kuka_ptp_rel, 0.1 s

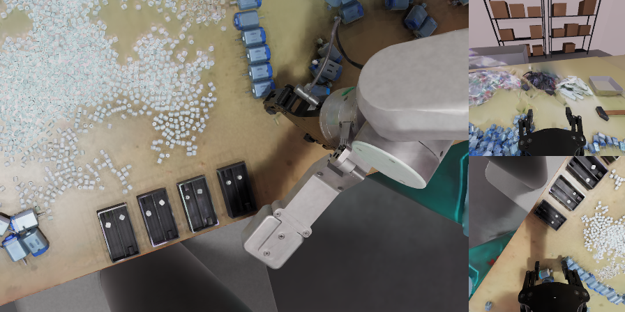R joints 113 30 -142 -124 32 32 37, 251 -164 51, -5 -4 -100, 78 62 -6, 47. L joints -11 16 -1 -116 -18 52 0, 570 232 254, 96 -13 -26, -14 -99 -1, 70. Camera 346 94 694, -16 -26 -95, -27 -91 30

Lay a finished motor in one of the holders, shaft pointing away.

R: PTP_REL {A1 -0.11, A2 1.84, A3 0.63, A4 1.09, A5 -4.32, A6 -2.40, A7 4.03}
R: GRIP(47.5)
